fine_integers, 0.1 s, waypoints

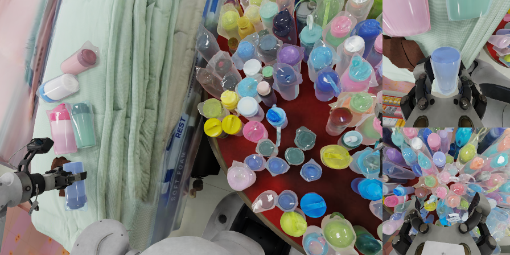R 554 -228 349, 58 7 -81, 16 -99 2, 121. L 86 483 471, 14 10 -98, 43 -90 -3, 54. Camera 359 -92 977, -1 47 -88, 37 -82 -44
55357,-22801,34897,-29518,-2500,-9631,12060,8625,48336,47069,-29935,-6753,-2488,5364

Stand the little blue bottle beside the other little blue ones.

53786,-19039,36459,-28669,-3438,-9814,12060,9341,47869,52793,-29777,-6743,-2678,3544
